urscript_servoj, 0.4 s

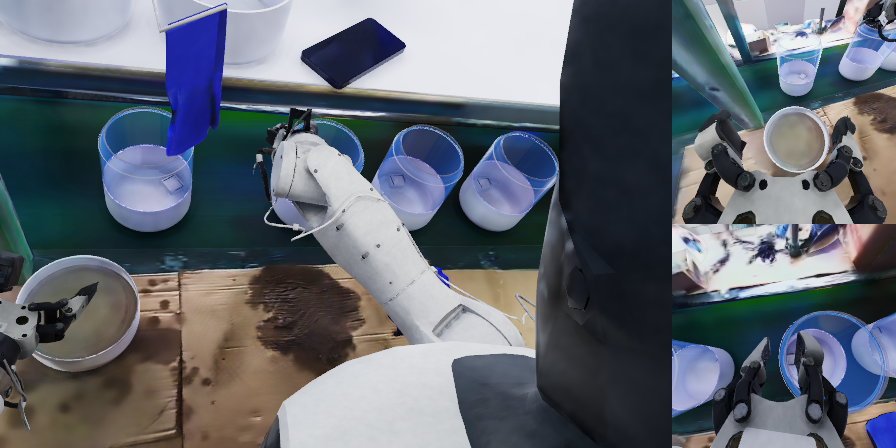R joints -42 -102 55 -61 -85 44 45, 643 -11 199, 84 -10 -53, -14 -99 -4, 35. L joints 126 -69 -116 -125 59 -23 -12, 358 353 222, 93 -25 -27, -26 -96 -2, 120. Camera 2 205 879, 52 -31 -80, -17 -95 26
servoj([-0.7357, -1.7762, 0.9663, -1.0695, -1.4756, 0.7757, 0.7782]) # right
rq_move(181) # right
servoj([2.2063, -1.1973, -2.0242, -2.1756, 1.0213, -0.3998, -0.2093]) # left
rq_move(0) # left

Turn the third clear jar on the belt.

servoj([-0.7566, -1.7740, 0.9474, -1.0889, -1.5043, 0.7882, 0.7495]) # right
rq_move(160) # right
